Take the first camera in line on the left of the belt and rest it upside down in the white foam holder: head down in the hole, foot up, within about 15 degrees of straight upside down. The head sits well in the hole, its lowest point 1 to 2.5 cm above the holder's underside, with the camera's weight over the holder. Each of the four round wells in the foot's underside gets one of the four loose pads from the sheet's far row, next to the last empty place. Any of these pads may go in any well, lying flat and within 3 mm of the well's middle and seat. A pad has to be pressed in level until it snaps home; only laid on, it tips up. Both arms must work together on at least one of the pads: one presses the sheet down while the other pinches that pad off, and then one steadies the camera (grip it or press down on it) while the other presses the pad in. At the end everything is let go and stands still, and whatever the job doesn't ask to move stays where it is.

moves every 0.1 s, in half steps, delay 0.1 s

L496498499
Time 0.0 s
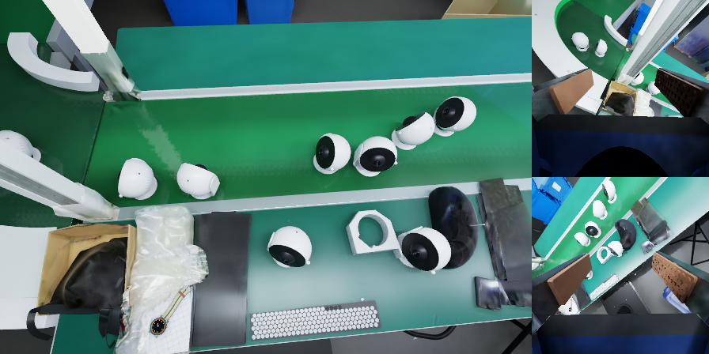C566 R626578222500582557580534450076 L367576235495560580587464533076

L486494501500492502500
L471488505499484504500
L457484504501480506500
L450476505502476509500
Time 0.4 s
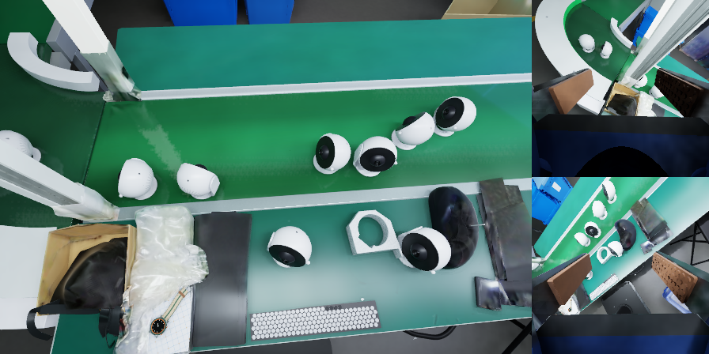C566 R626578222500582557580534450076 L361575236486561578584466542076

L446466508502472511500
L443456512503468515500
L448448517507468518500
L459444525509472518500
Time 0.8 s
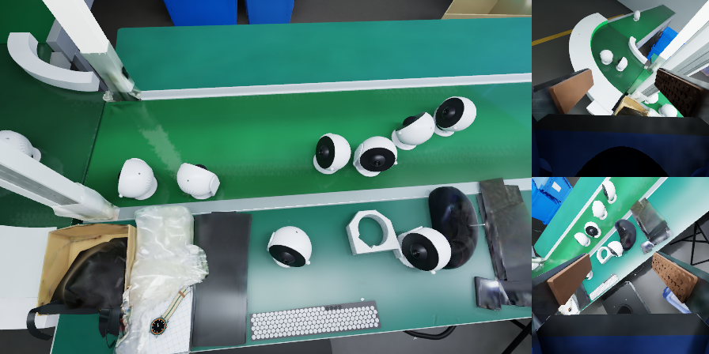C566 R626578222500582557580534450076 L350565239463555574575471559076

L473438536512478521500
L492436545514482523500
L512444557514488523500
L535454572514496523500
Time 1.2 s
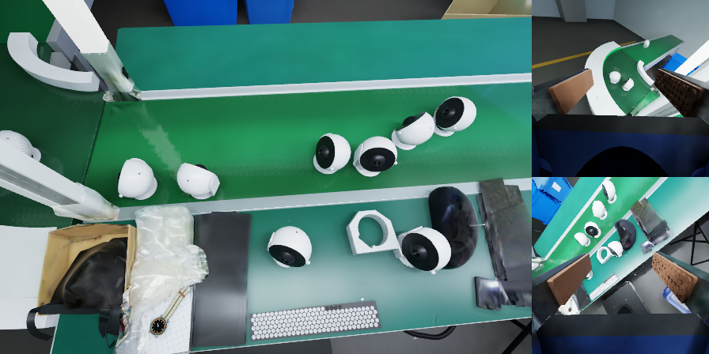C566 R626578222500582557580534450076 L347552249445540573570474567076

L558472580513504519500
L582496586511512516500
L600522588508516512500
L618548585505522507500
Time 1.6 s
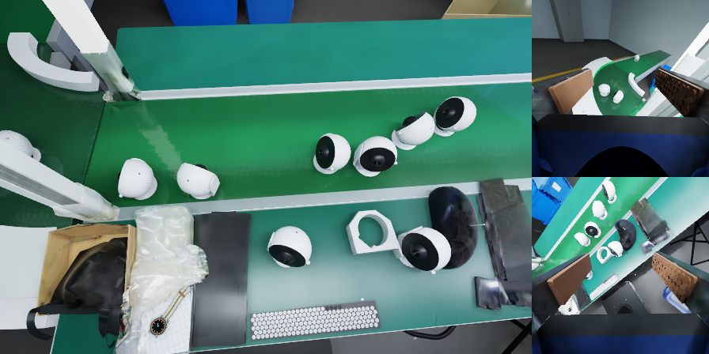C566 R626578222500582557580534450076 L364551267446527580576475560076

L632574575500528502500
L637598562496530497500
L640616544493530493500
L634624523488528488500
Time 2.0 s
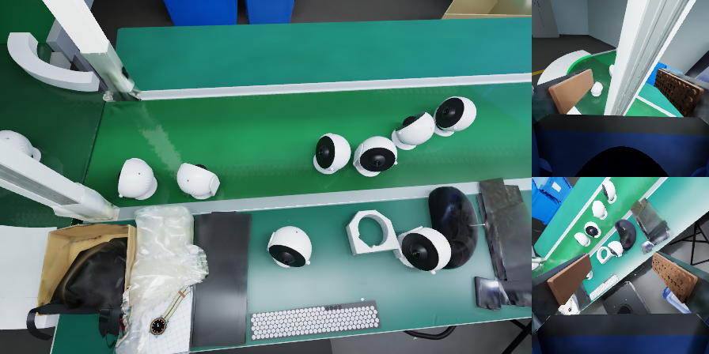C566 R626578222500582557580534450076 L393570281465530589586472543076

L627626505486526485500
L620624490484524485500
L604614477483520485500
L589600470484516485500
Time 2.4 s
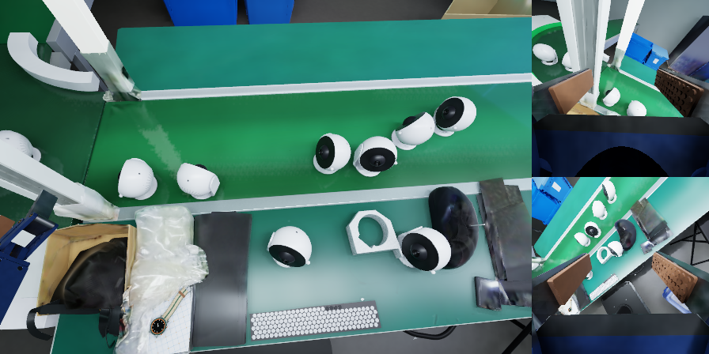C566 R626578222500582557580534450076 L419598280486544589588465532076

L570578472488512488500
L549554477491510492500
L527528487495506495500
L511508496
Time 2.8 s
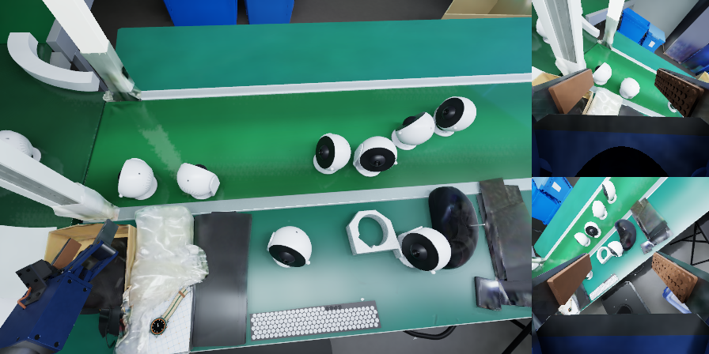C566 R626578222500582557580534450076 L430611275495551586587461528076

hold
L500494502
L500496502
L500496502
L500496502
L499500504
L499506508498498502500
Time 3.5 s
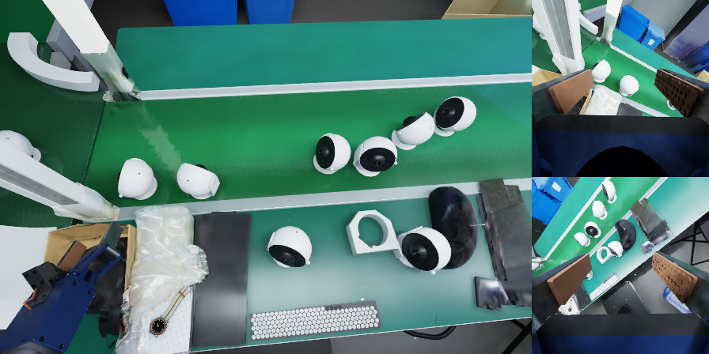C566 R626578222500582557580534450076 L430611275496551586587460528076

L497514516494494501500
L498522524492492501500
L496528530489492502500
L498534534486490501500
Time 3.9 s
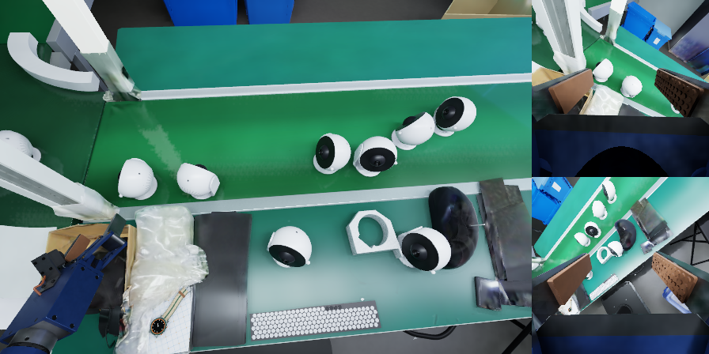C566 R626578222500582557580534450076 L429615280491556582586463535076

L497540538484488501500
L499544540482486501500
L501548541480484498500
L504550542478484496500
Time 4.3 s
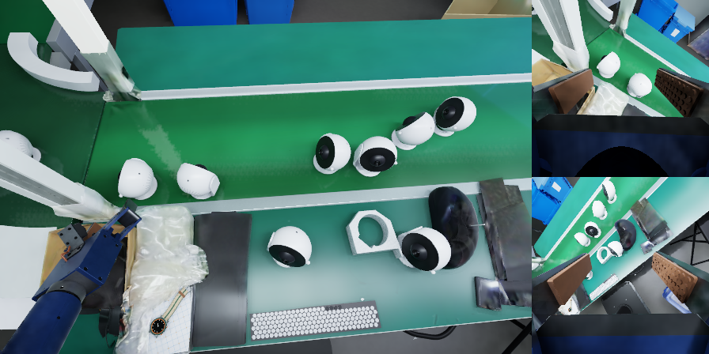C566 R626578222500582557580534450076 L429625288482567572581469549076

L507552540478484496500
L511554541477484494500
L515554537477484492500
L519554538478482490500
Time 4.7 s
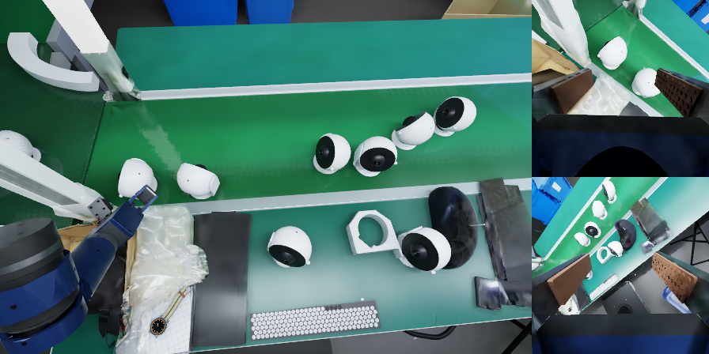C566 R626578222500582557580534450076 L431636297478579557573475564076

L524554537480482488500
L526550535480482486500
L530548534481482484500
L532544534483482483500
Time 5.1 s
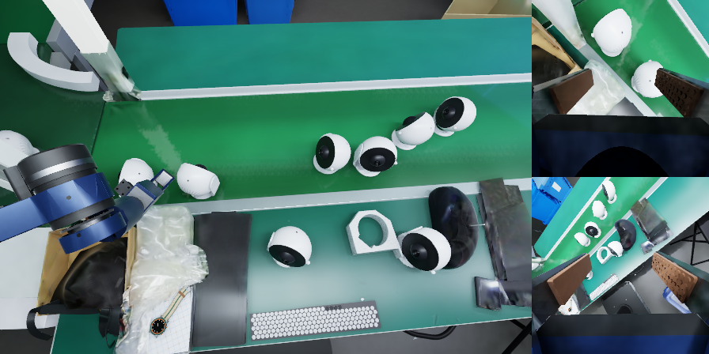C566 R626578222500582557580534450076 L437647305480589541561478576076

L532540534485482483500
L532536534489482484500
L532532534491484482500
L529528532491486482500
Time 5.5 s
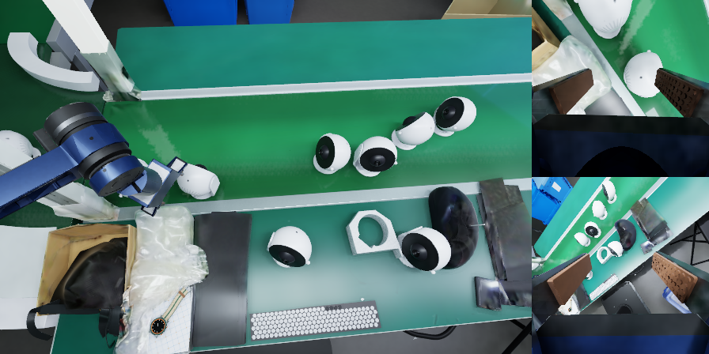C566 R626578222500582557580534450076 L444654312488595530547479585076

L527524531493486484500
L525522529495486485500
L522516526496488487500
L518514526498490489500
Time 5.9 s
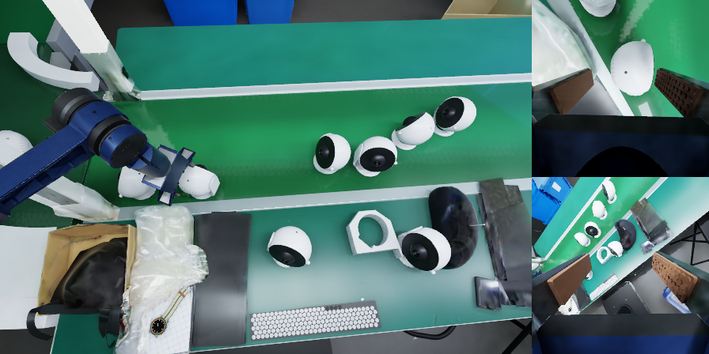C566 R626578222500582557580534450076 L449659319497597525536478591076

L514510521500492490500
L509508516499494492500
L506506513499496494500
L503504507
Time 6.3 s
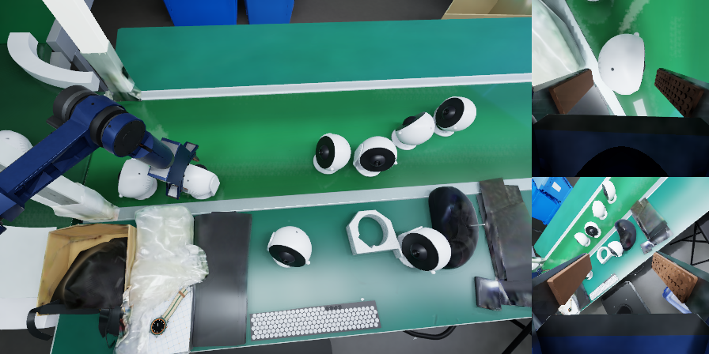C566 R626578222500582557580534450076 L452660323502597525530476592076

hold
hold
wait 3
L498512500498502502500
L494522499496506501500
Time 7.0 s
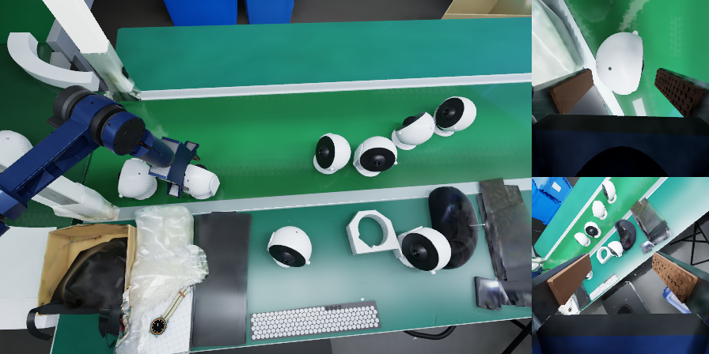C566 R626578222500582557580534450076 L452661323502597524530476592076

L496520499496506501500
L498518502
L504522503
L502522500
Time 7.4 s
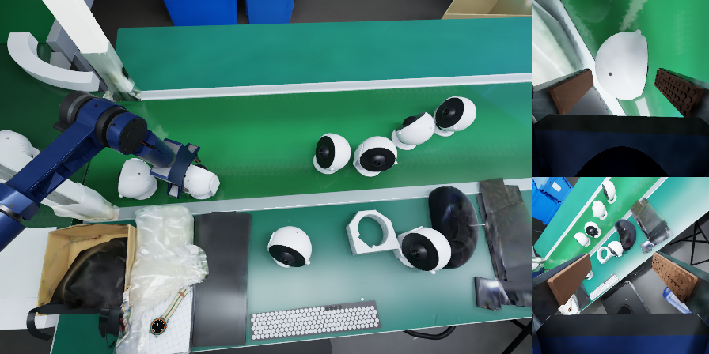C566 R626578222500582557580534450076 L451665323502597522533478592076

L500520498
L498518498
L498516498
L498512500
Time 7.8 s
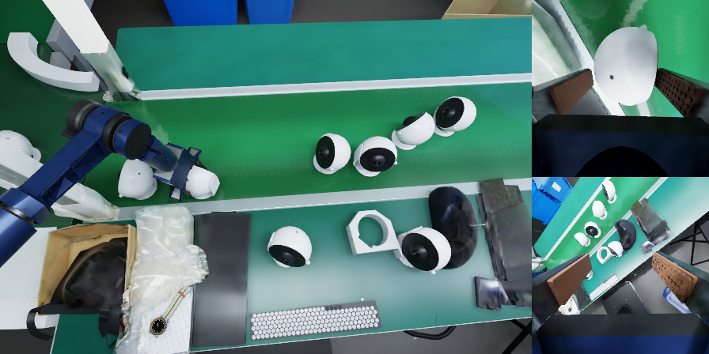C566 R626578222500582557580534450076 L451669323502597522533478592076

L500510500
L500508500
L500504498
hold
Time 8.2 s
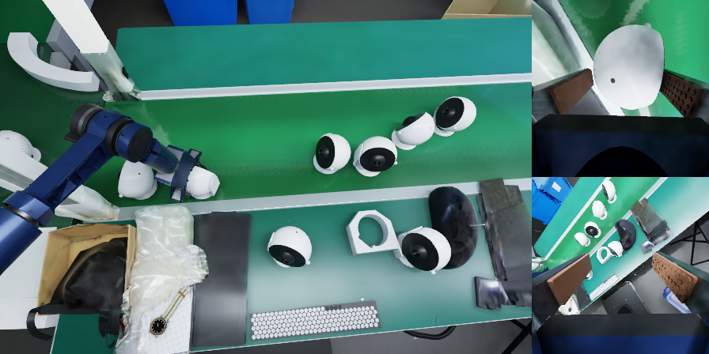C566 R626578222500582557580534450076 L451671323502598522533478592076

hold
L500500500500500500493
L500500500500500500493
L500498500500500500488
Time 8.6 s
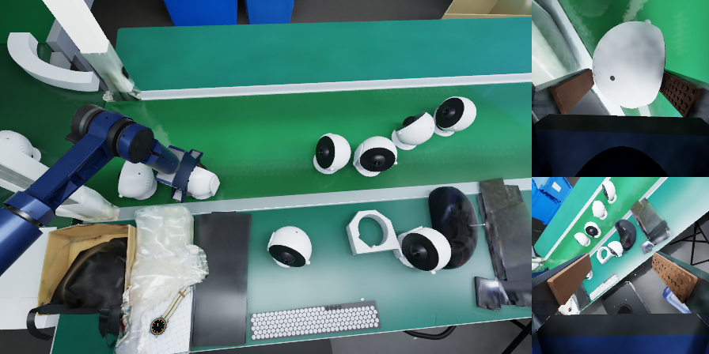C566 R626578222500582557580534450076 L451671323502597522533478592074

L500498500500500500489
L500496500500500500460
L500494500500500500460
L500490498500500500460
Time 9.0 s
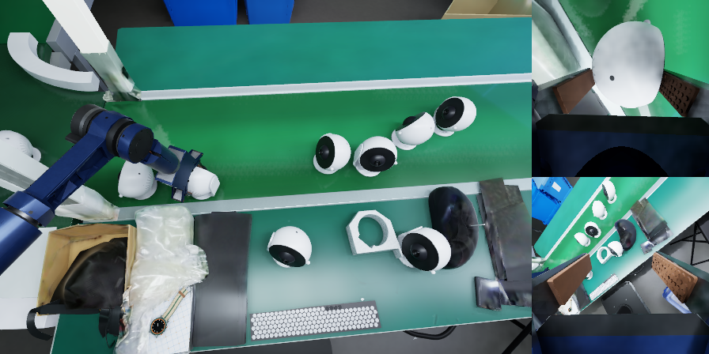C566 R626578222500582557580534450076 L451671323502597522533478592073

L500484498
L500478500
L502474500
L502472500
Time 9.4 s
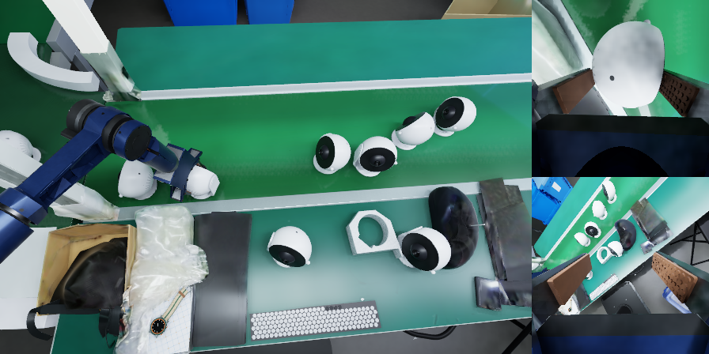C566 R626578222500582557580534450076 L452667322503598522533478592073

L500472500
L502470500
L502472498
L502472498
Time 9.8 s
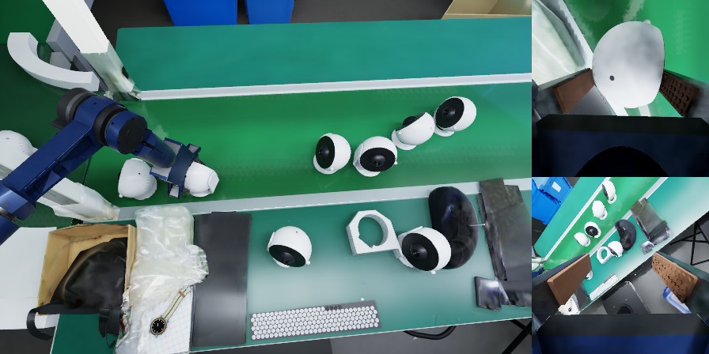C566 R626578222500582557580534450076 L452661322503598522533478592073

L500472500
L502470500
L502470500
L502470498
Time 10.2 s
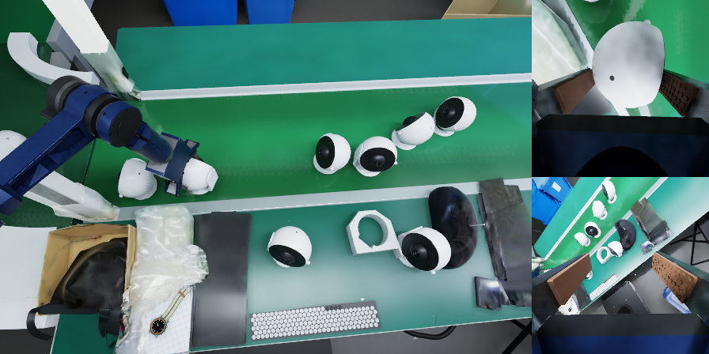C566 R626578222500582557580534450076 L452655322502597522534478592073

L502472498
L502472500
L500472500
L500484500
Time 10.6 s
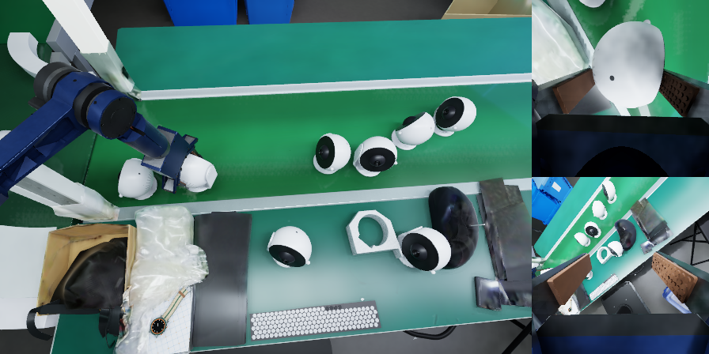C566 R626578222500582557580534450076 L453650321502597522534478592073

L500496500
hold
hold
hold
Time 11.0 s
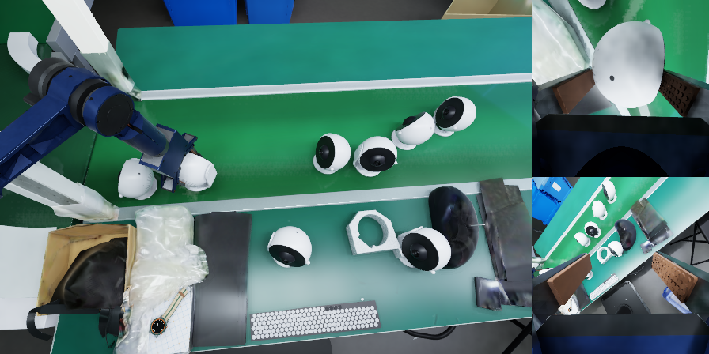C566 R626578222500582557580534450076 L453649321502597522534478592073

L502500502
L507504507502500498490
L512510512507502497490
L517514519509504496490
L524518523511504494490
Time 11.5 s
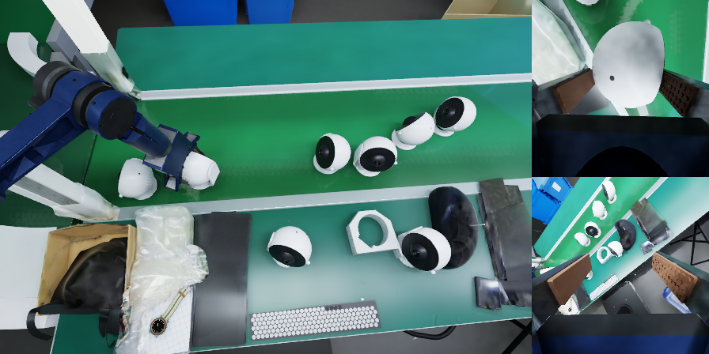C566 R626578222500582557580534450076 L455651324505596526534474590073

L529520528514504492490
L535522529516506491490
L541524530518508489490
L548522527521508488490
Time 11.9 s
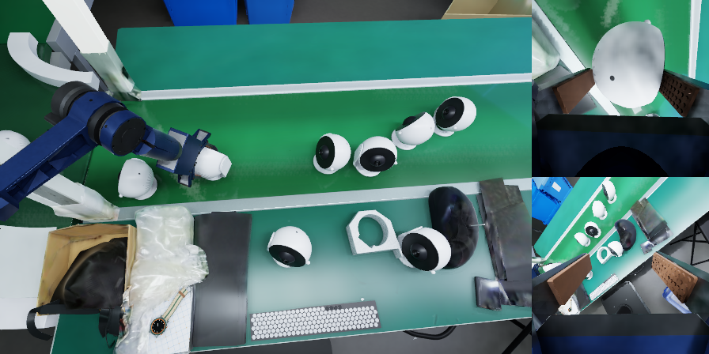C566 R626578222500582557580534450076 L464655331513591538536460584073

L554518528521508484490
L561516523522510482490
L566512518524512480490
L573504510524512478490
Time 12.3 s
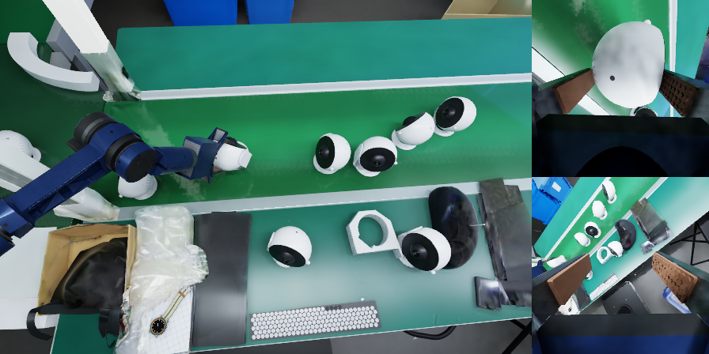C566 R626578222500582557580534450076 L477657337529580552534440572073

L573500501522512478490
L580492495523514474490
L582482485524512472490
L580474474522512469490
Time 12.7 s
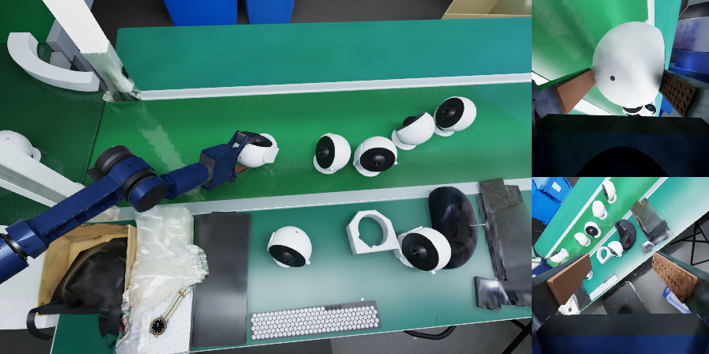C566 R626578222500582557580534450076 L495655336549561562526422557073

L576466463522516469490
L569460456520514467490
L563454447519512465490
L556446437517512464490
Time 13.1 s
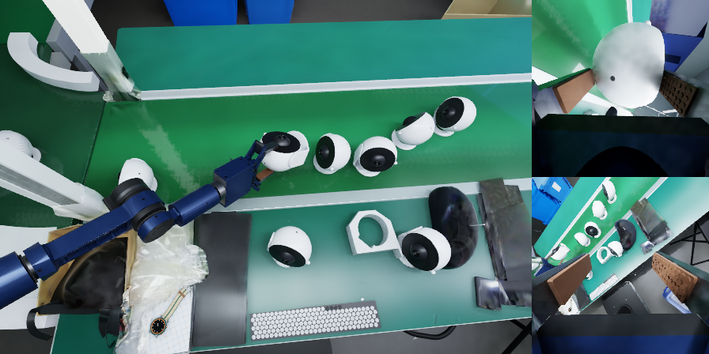C566 R626578222500582557580534450076 L512644327569534564508409540073

L547442431515514464490
L540434428517514464490
L528432426515512464490
L518430424513510464490
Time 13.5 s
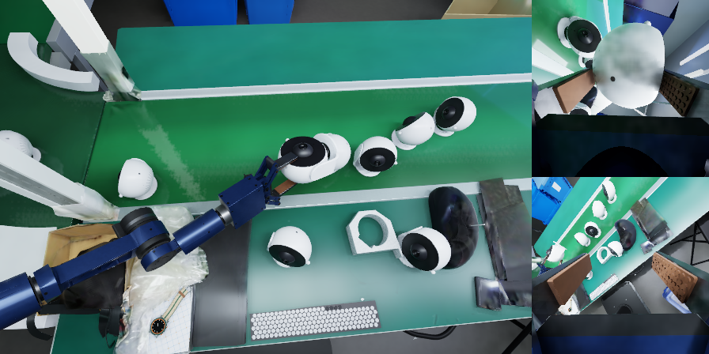C566 R626578222500582557580534450076 L521628311581505559484405529073

L510428423511510463490
L502432425509510465490
L493432426510508467490
L486438434508506469490
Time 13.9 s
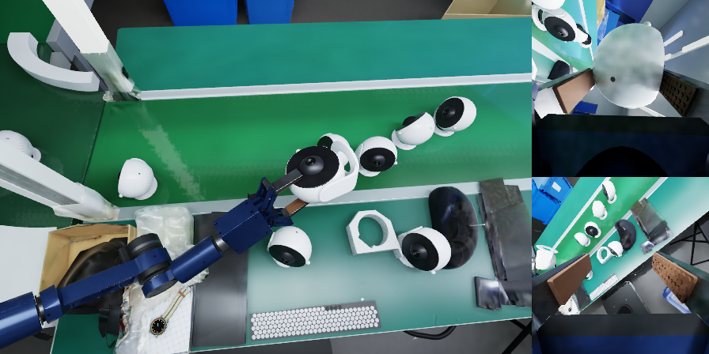C566 R626578222500582557580534450076 L522611295582477552461411523073

L480442441507506471490
L479450447507506475490
L478458453504506478490
L479466461503504482490
